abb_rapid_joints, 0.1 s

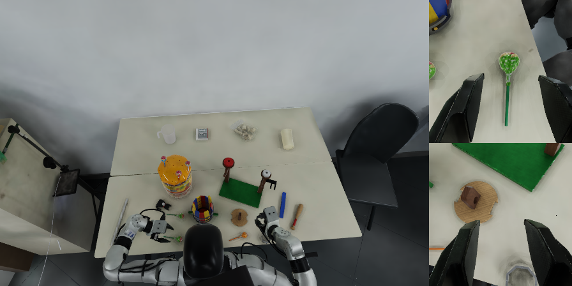R joints 33 -63 -55 -40 96 60 1, 199 -231 113, 65 29 -70, 25 -95 -16, 37. L joints -17 88 -27 -3 -39 -20 -77, 168 169 57, -18 -73 -66, -97 22 2, 48. Camera -106 -13 1159, 57 -3 -82, -5 -100 0
T_ROB_R: MoveAbsJ [33.1,-63.2,-55.4,-40.0,96.4,60.3,1.0], vmax, fine, tool0;
T_ROB_R: g_MoveTo 37.3;
T_ROB_L: MoveAbsJ [-17.1,88.2,-26.6,-2.5,-38.6,-19.7,-76.8], vmax, fine, tool0;
T_ROB_L: g_MoveTo 47.6;

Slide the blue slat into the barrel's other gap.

T_ROB_R: MoveAbsJ [33.6,-68.2,-51.9,-31.6,103.1,60.0,-10.5], vmax, fine, tool0;
T_ROB_R: g_MoveTo 37.9;
T_ROB_L: g_MoveTo 47.7;
